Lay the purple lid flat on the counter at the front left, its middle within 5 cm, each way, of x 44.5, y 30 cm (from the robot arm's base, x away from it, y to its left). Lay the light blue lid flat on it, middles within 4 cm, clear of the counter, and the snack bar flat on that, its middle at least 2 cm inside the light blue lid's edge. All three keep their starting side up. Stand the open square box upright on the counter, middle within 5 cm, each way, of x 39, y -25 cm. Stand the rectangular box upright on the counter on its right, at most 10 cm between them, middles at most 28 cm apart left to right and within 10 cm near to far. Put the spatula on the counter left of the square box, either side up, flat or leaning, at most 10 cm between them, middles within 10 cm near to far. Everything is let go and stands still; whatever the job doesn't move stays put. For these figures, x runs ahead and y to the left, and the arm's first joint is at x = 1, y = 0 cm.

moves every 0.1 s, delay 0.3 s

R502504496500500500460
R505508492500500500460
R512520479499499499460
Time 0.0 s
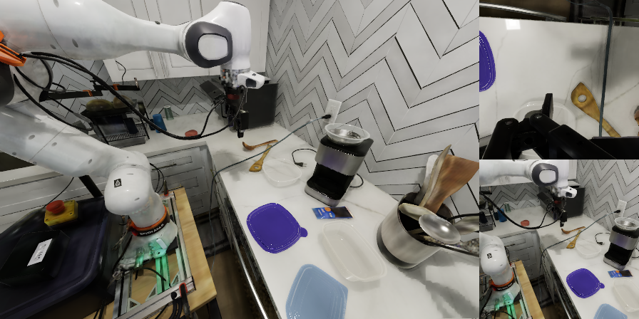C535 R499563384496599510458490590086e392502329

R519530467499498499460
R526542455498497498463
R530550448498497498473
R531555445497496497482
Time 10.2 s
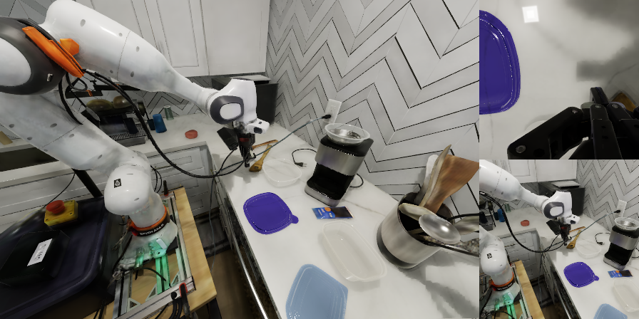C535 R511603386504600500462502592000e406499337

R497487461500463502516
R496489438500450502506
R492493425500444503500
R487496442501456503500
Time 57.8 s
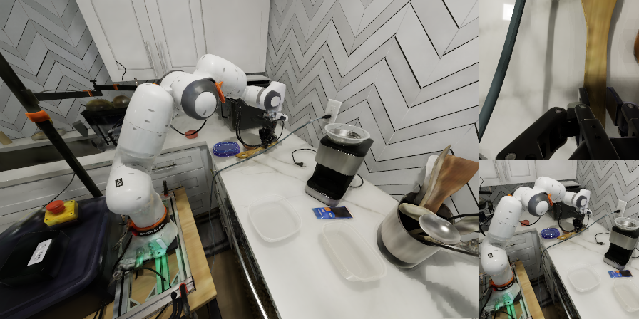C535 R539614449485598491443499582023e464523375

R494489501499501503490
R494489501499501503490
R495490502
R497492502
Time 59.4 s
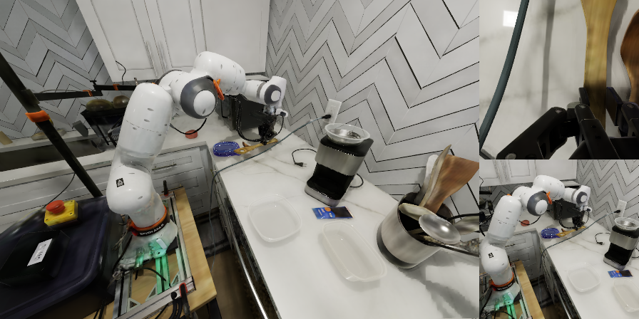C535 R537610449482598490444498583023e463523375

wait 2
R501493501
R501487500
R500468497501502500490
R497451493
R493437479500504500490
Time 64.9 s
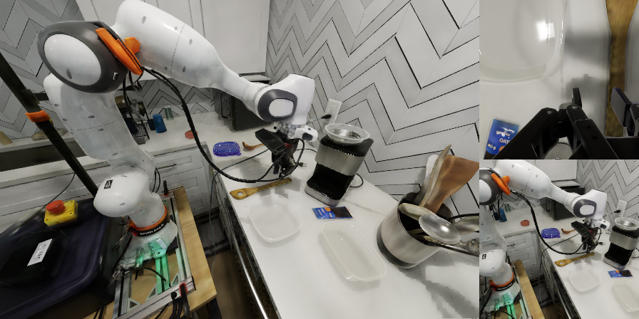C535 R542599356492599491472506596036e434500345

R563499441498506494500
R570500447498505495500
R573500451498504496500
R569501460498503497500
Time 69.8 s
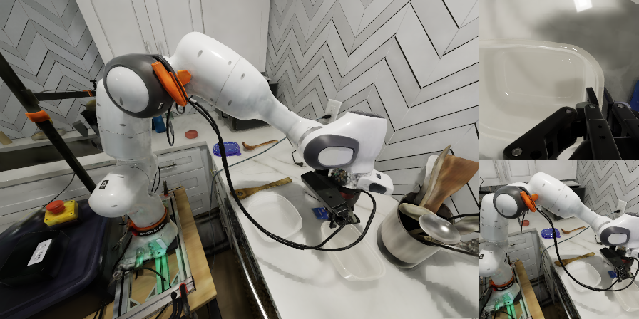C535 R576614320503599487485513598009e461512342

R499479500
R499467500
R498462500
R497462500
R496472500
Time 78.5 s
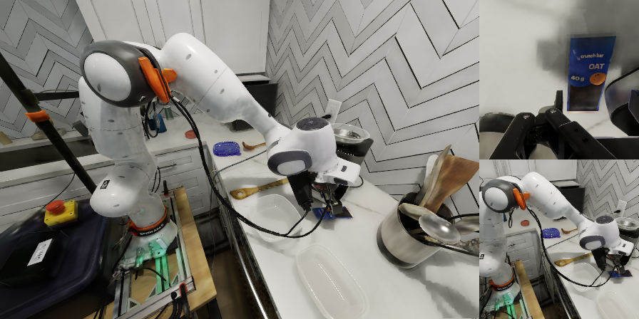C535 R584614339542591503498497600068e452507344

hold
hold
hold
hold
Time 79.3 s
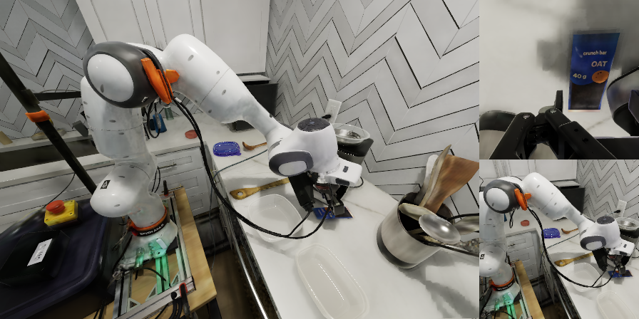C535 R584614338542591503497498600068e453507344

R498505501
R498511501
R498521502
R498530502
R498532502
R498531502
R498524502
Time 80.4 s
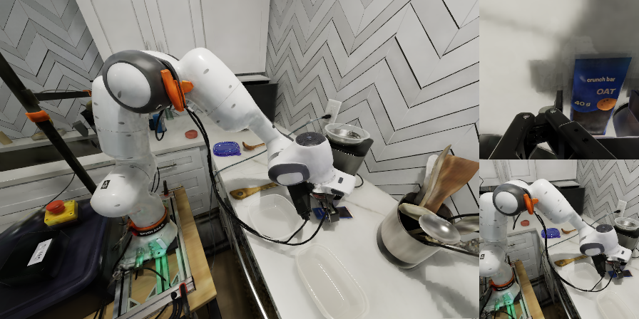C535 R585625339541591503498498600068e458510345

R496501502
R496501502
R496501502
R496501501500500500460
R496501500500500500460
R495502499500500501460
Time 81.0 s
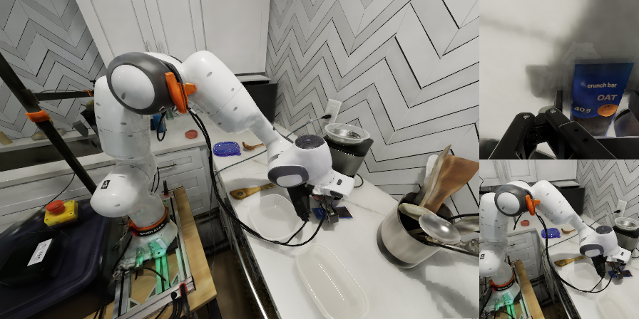C535 R585626339542591503497498600066e459511345

R494503499500500502460
R493504499500500502460
R493504500500500502460
R493504500500500502460
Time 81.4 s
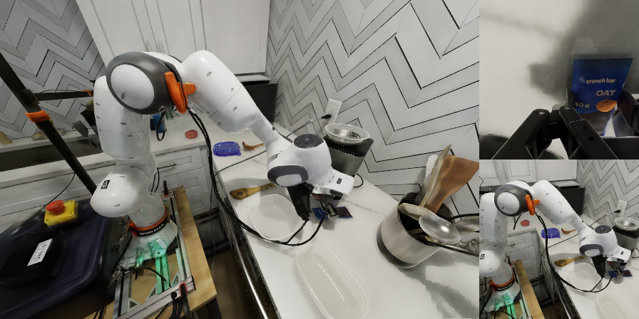C535 R586625339543590503497498600047e459511345

R493504500
R493504500
R493504500
R493504500
R493501499
R494498499
R491493497
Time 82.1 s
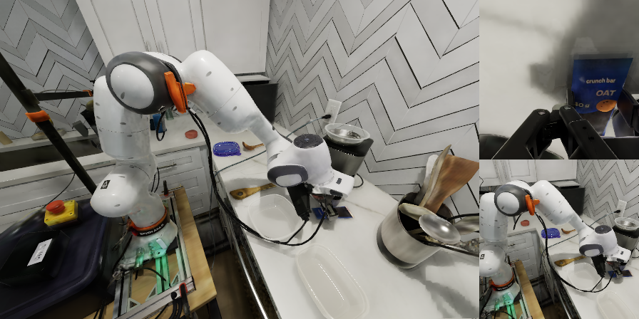C535 R585625339543590503497498600047e459510345

R488488495
R489477494
R491467494
R496464494
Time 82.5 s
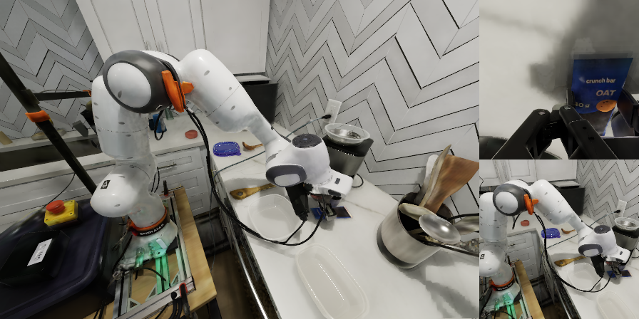C535 R582625339542591503498498600047e456509345

R500464495
R502472496
R504480496
R505485496
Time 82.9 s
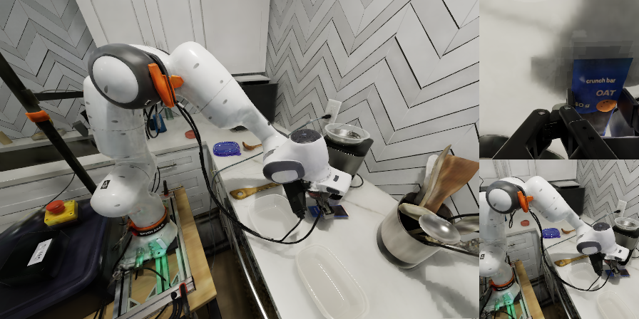C535 R580619339540591504497497600047e453507344

R506487496
R506487496
R507486496
R507487497
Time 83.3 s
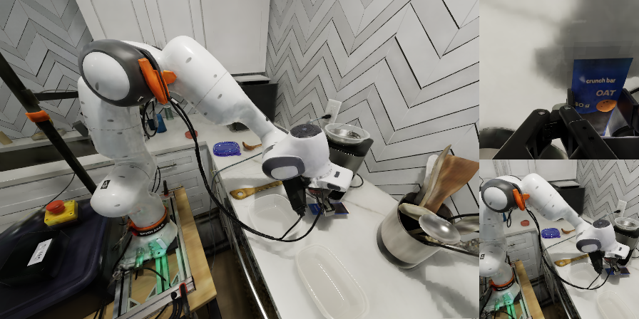C535 R579618338540591504497497600047e451506344

R506490499
R505494501
R504498502
R503501502
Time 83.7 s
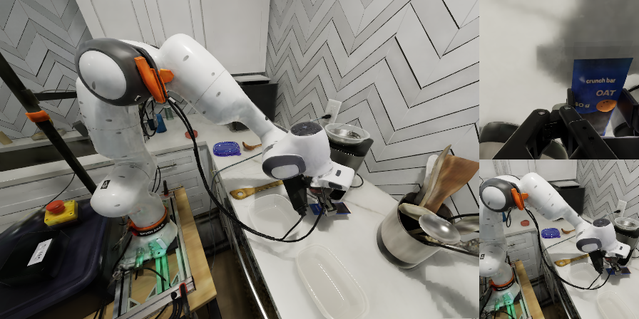C535 R580615337541591503497498600047e450506344

R502502501
R502503500
R502503500
R502503499
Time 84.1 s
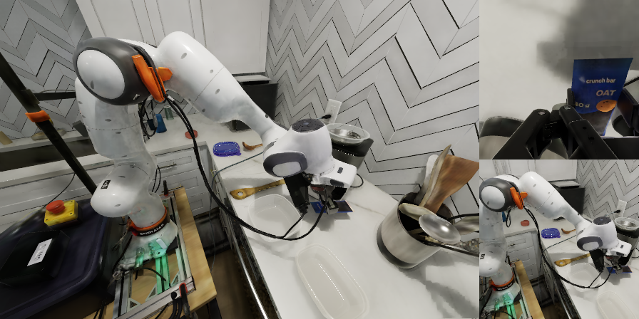C535 R580614338541591503497498600047e450506344

R502503500
R502502500
R502502500
R502501500
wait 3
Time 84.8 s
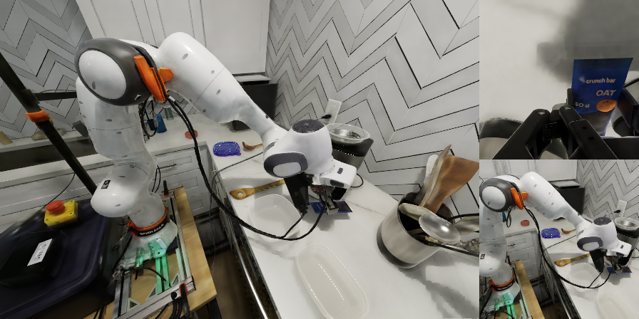C535 R581615338541591503497498600047e450506344

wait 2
R496495496
R493490492
R484480483
R476470477
R472467478
R469468481
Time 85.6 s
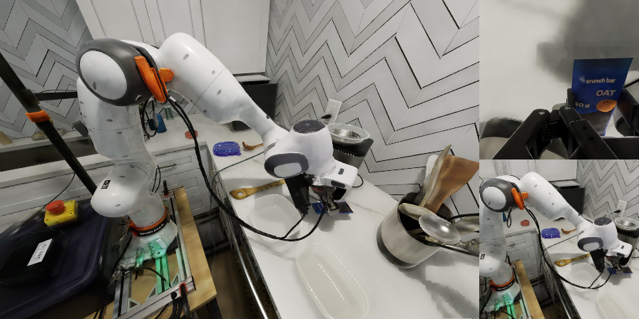C535 R581614336541591502498498600047e449505343

R464475495500496501490
R459481507500496501490
R444485524500496501490
R431487537500496501490
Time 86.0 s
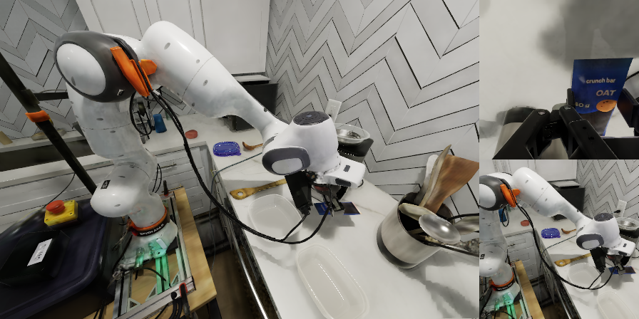C535 R577605330542591502500498600047e442503342

R419488548501497501490
R411488553
R406488554
R405489552501498500490
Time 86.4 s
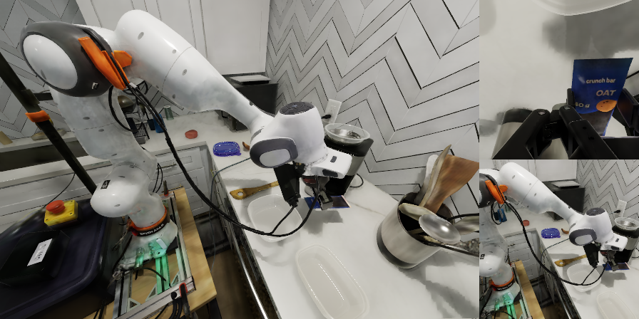C535 R566602337541591502497499600047e431500341

R406490551
R407491549
R411492550499499499490
R414493551
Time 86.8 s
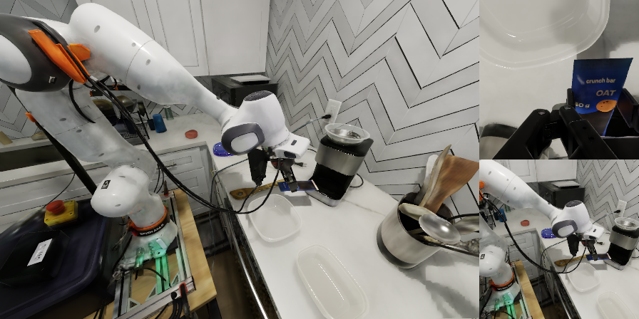C535 R545599354540591505495497600047e411499341

R419494553499499498490
R423495554
R428496556499499498490
R432497558
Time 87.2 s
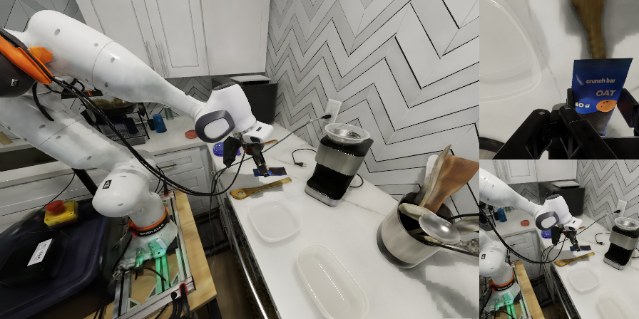C535 R523597372540592505493497600047e390502339

R437499560
R442500562500500500490
R447501564
R452501567
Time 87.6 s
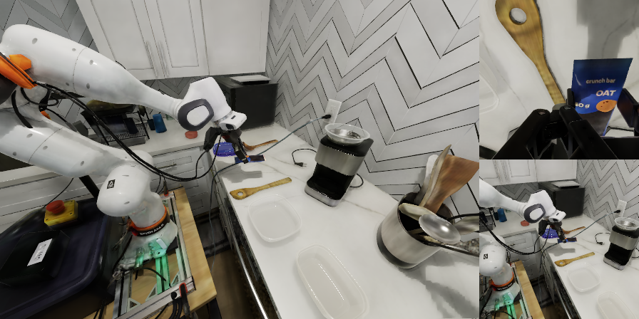C535 R505595392541591505491498600047e377508336

R458500572500500501490
R462501576
R466504580
R469507582500500504490
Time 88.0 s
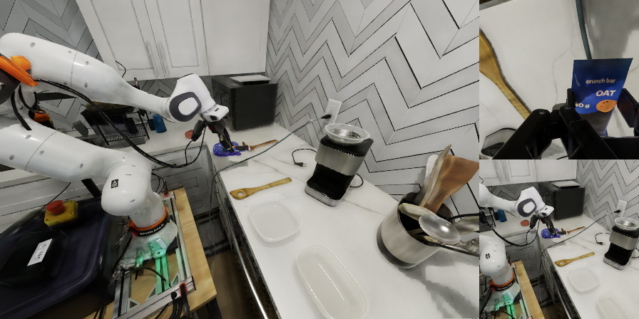C535 R490594413543590506490498600047e374509336

R473514583499500504490
R477520582499500504490
R482535572498500504490
R485548564498499504490
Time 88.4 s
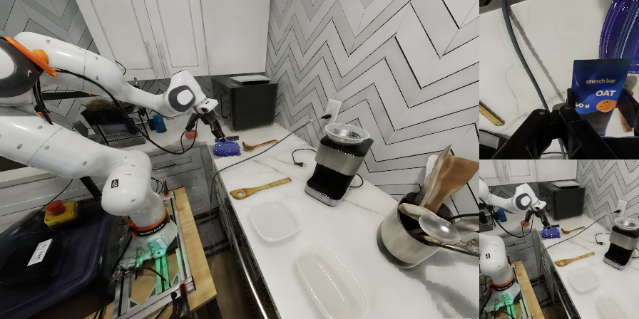C535 R479593437544589508489496599047e378507343

R492555544499499504490
R497557530500499503490
R501551516501499503490
R502544509
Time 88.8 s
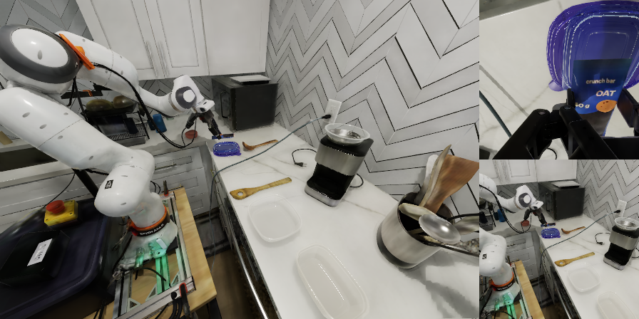C535 R472605456543590506488499599047e389504356

R501532505
R501525502
R500517500
R500513499
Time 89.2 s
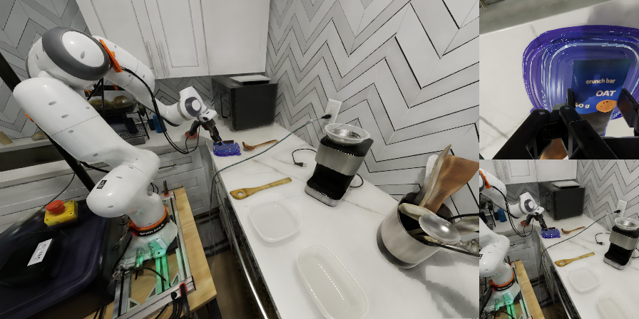C535 R473616459541591506488498599047e397503363

R500510498
R501509498
R501508498
R502508498
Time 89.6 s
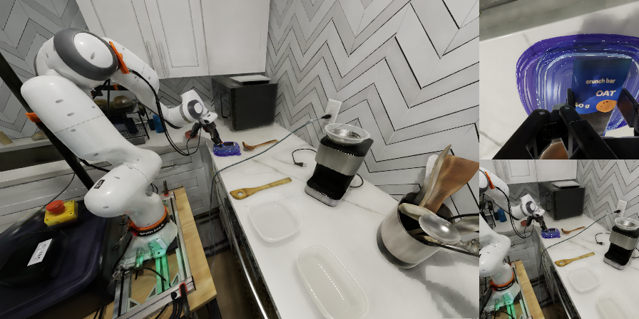C535 R472618460540591507488498599047e399503364

R502507497500500499515
R501505497500500499515
R501502498500500499515
R501500499500500499509
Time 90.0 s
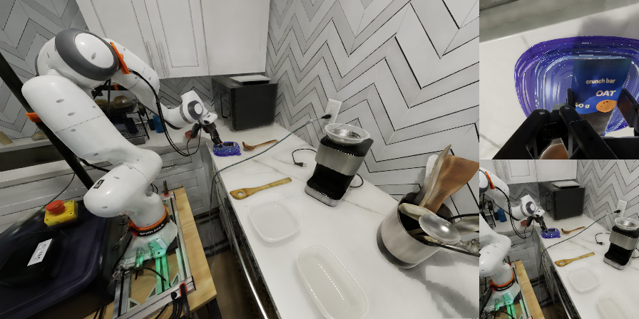C535 R472620460540591507488498599050e399503365

hold
hold
hold
hold
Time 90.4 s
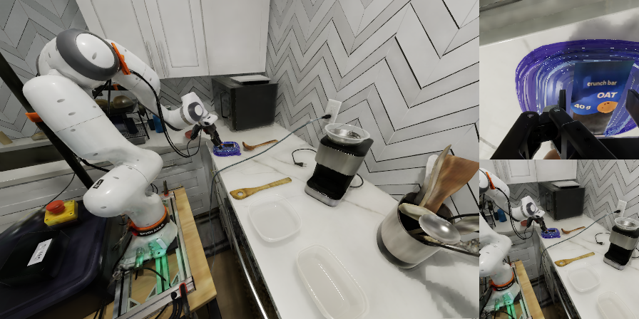C535 R473620459541591507487498599062e399503365

R501493499
R500487499
R499470498
R497454498
R491441490499499502525
R487433485498499502525
R483438479497498502523
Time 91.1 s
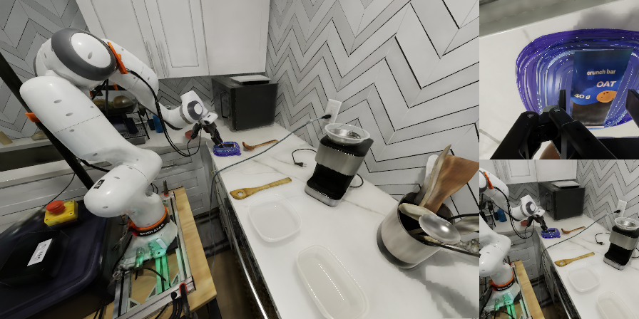C535 R474615459543590509488496599062e396503362

R481447476497498502513
R482463478497498503500
R484476480497498503500
R488489485497498504500
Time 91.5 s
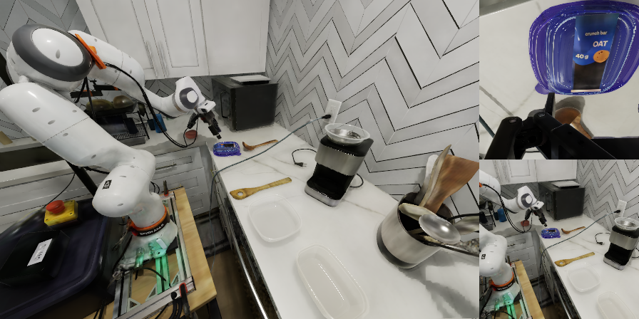C535 R472596456544589509489496599088e387504353

R490499488497498505500
R491504490497498506500
R491506491497498506500
R491506491497498506500
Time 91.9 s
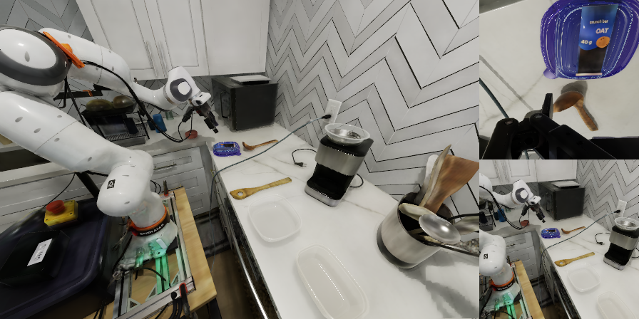C535 R471590454546588509489496599087e382505349

R491505492497498506500
R492504494497498505500
R494502496498498503500
R497502499
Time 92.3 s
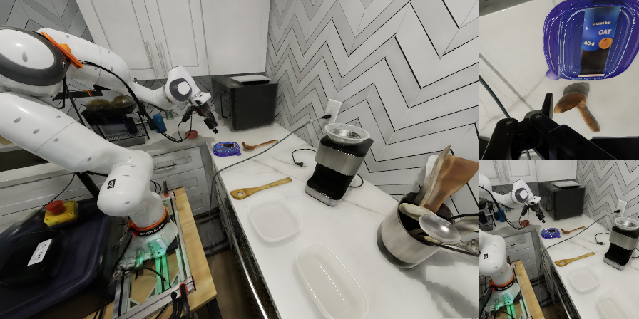C535 R470591452543590508489497599087e382506349

R499501500
hold
hold
hold
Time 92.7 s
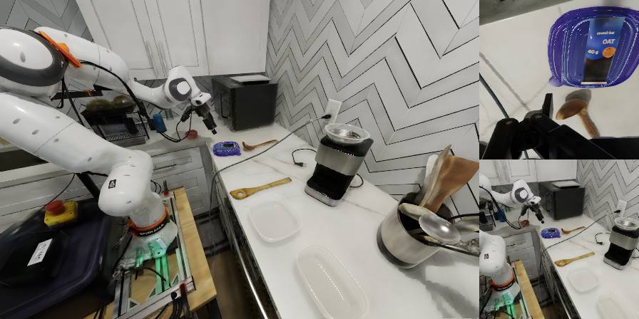C535 R469591451541591507487498599087e382505348

hold
hold
hold
hold
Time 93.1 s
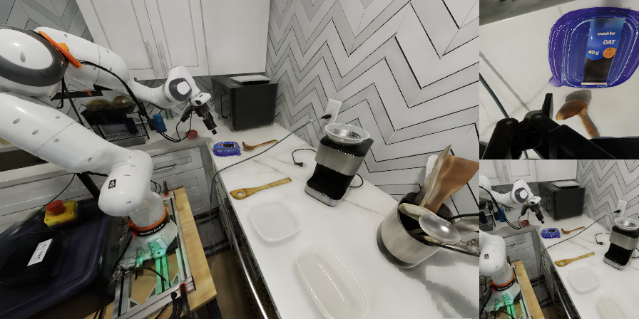C535 R469591451541591507487498599087e382505348

hold
hold
hold
hold
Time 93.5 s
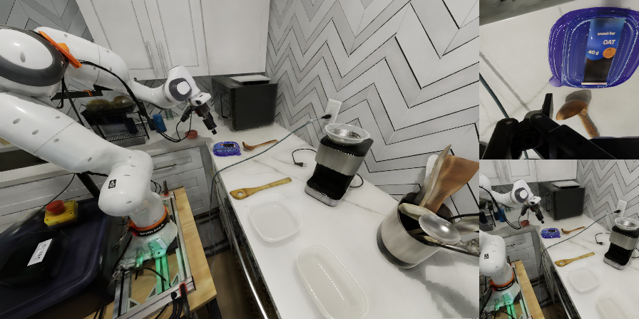C535 R469591451541591507487498599087e382505348

hold
hold
hold
hold
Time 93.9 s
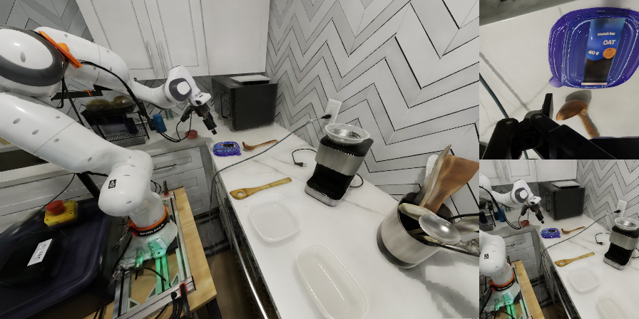C535 R469591451541591507487498599087e382505348

done
